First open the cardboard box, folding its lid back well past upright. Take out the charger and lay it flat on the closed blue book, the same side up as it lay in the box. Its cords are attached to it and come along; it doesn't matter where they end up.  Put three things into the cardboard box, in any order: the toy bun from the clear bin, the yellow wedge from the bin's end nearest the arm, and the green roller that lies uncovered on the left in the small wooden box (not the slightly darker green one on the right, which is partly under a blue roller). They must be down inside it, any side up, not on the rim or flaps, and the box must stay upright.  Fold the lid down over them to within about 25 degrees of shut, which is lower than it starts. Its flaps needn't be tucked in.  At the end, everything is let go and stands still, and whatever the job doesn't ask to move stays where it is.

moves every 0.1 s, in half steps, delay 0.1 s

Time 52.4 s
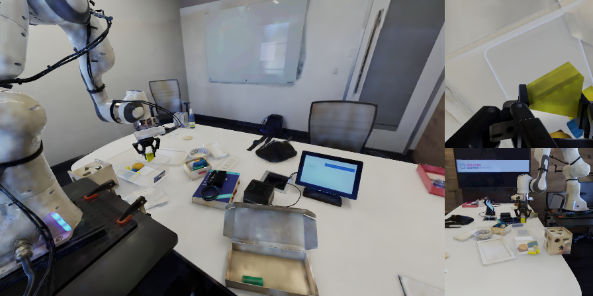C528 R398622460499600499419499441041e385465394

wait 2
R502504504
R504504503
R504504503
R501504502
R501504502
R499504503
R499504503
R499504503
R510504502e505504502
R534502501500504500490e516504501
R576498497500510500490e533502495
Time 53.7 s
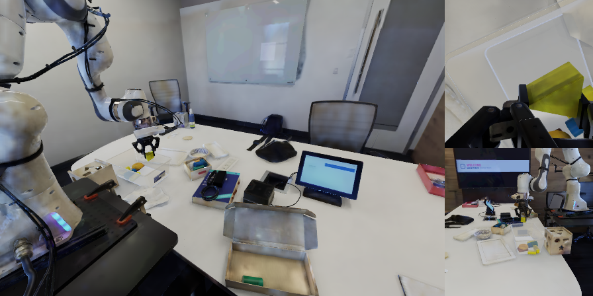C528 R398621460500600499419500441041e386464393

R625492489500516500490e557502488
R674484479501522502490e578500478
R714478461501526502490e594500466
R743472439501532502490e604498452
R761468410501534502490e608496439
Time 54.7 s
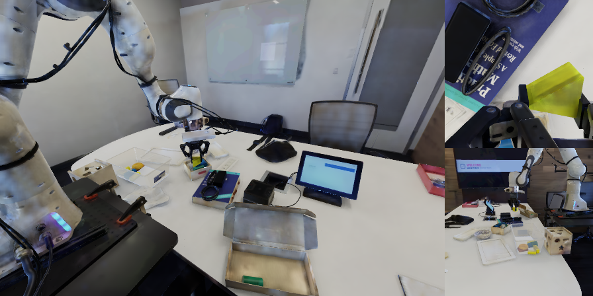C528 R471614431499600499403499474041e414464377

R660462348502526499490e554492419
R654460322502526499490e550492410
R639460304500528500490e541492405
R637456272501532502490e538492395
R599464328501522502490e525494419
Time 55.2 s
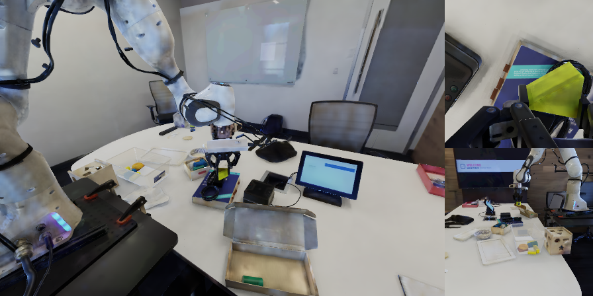C528 R503608393500600499400500496041e424463361

R586464319502522499490e520494417
R569464325502522499490e513494421
R560464316502522499490e508494419
R548464319500520500490e505494422
R536468349500516500490e501494433
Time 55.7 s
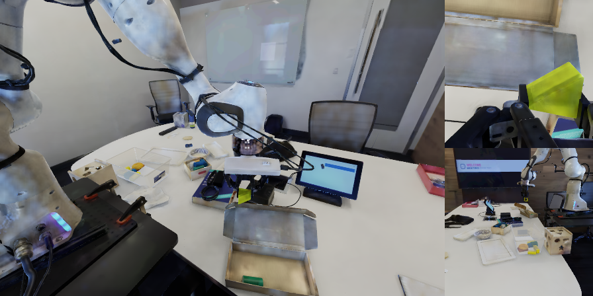C528 R517603354500600500401500513041e428462347

R522476403500510500490e498496454
R511482459e497496475
R505488497
R504490513
R503490512
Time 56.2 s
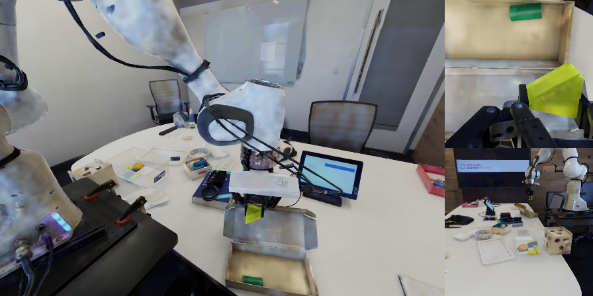C528 R520602342500600500402500517041e428462340

R504490505
R504490498
R503492496
R501496497
hold
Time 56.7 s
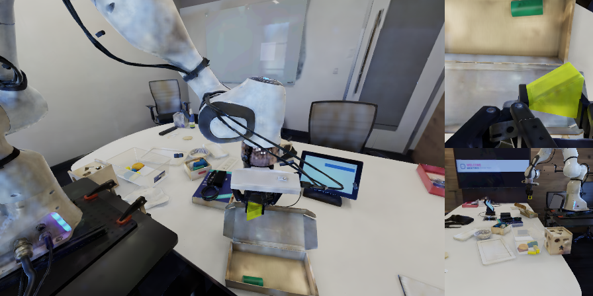C528 R520600342500600500401500516041e428462340

hold
hold
hold
hold
hold
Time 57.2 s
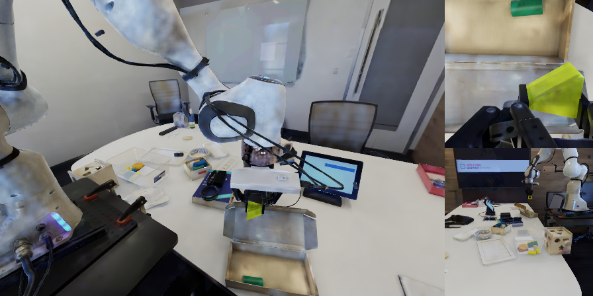C528 R520600343500600500401500517041e429462340

hold
R506530499
R515560499
R515588499
R520610499
R524618499
R524620499
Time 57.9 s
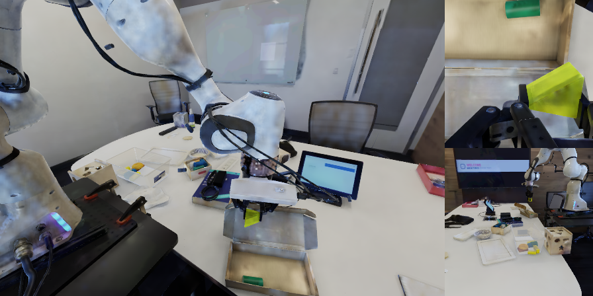C528 R519611343497600500401497517041e433467340

R526616499
R526612499
R526610499
R526612499501500493490
R526612499501500493490
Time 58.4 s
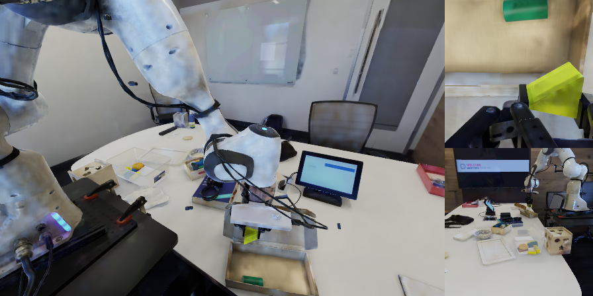C528 R519630343497600500401497517041e443479340

R524614499502500495490
R524614499
R524604499501500493490
R523590498501500493490
R521580499501500493490
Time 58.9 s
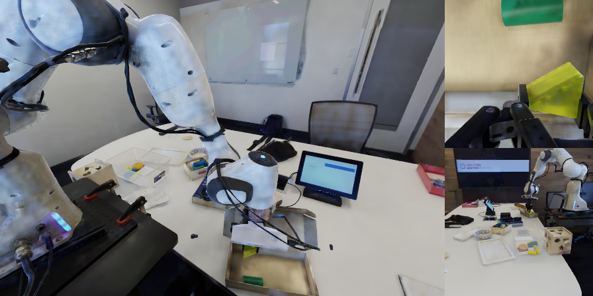C528 R519647343497600500402497517041e449491340

R521566497501500493490
R519558498501500493490
R513542498501500493516
R507530497501500493516
R507520497501500493516
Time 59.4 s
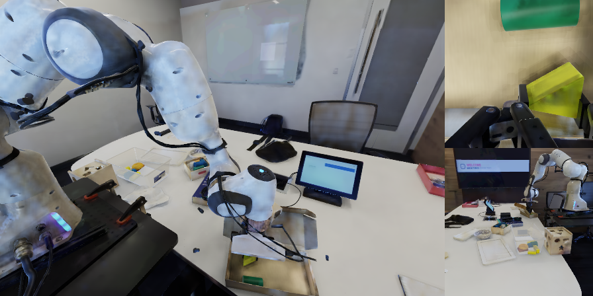C528 R519655343497600500402497517048e452498340

R510514497501500493509
R510512497
R508512498
R501490497
R492470497
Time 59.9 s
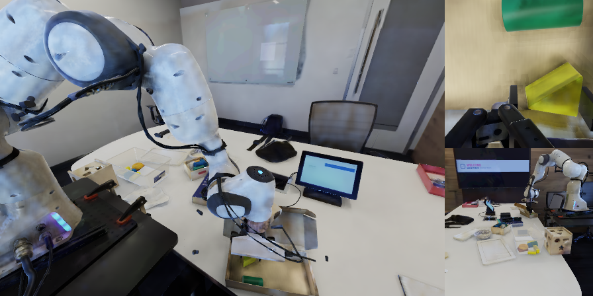C528 R520655343499600500402499517057e452497340

R486428498499500498506
R479388499500500500506
R479350499500500500514
R473326500499500503509
R466364499500500504517
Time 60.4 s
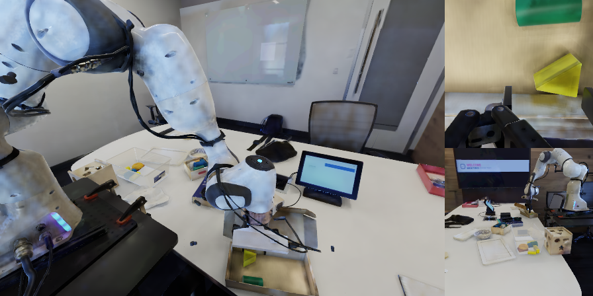C528 R523641342502600500402502518073e448489340

R467364500501500506510
R471364499501500506507
R476372501501500506505
R478378500501500506505
R476414501501500506505
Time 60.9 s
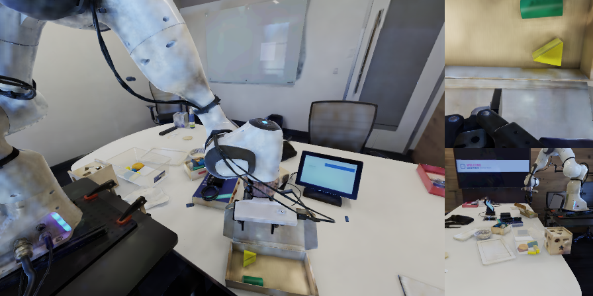C528 R524618342502600500402502517088e439474340

R471450500
R470478501
R471494500
R473496500
R478494500
